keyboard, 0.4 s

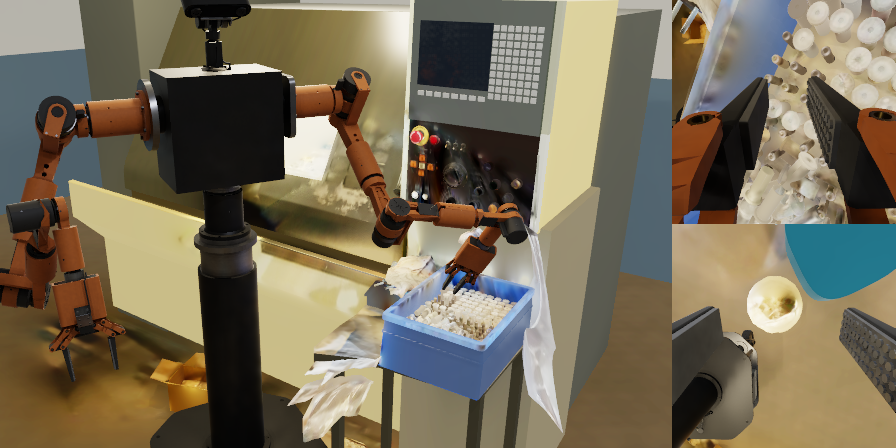R -469 710 1094, 15 97 -20, -89 4 -45, 72. L 334 821 1716, -33 85 41, 91 40 -8, 26. Base. Camera 992, 0 34 94, 100 0 0

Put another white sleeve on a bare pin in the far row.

L> a3 f1 s28 k25 e16 j1 x1
